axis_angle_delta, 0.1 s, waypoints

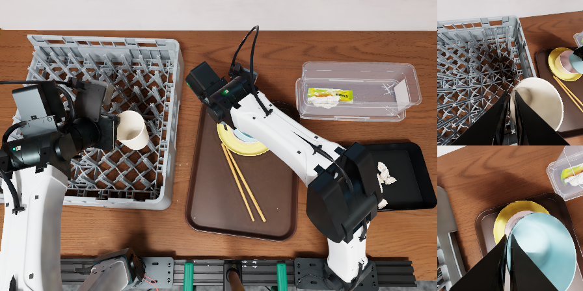R 407 -6 122, 47 -18 -87, -39 -92 -2, 6. L 327 272 215, 60 -21 -77, -24 -97 7, 9. Camera 63 34 791, 34 1 -94, 0 -100 -1

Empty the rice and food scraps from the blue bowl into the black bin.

right position: 1.2 0.7 -2.8; rotation: -0.94 -0.23 0.24 14.8; gripper: 0.0
left position: 0.0 -0.1 0.0; rotation: -0.40 0.22 0.89 0.2; gripper: 0.0
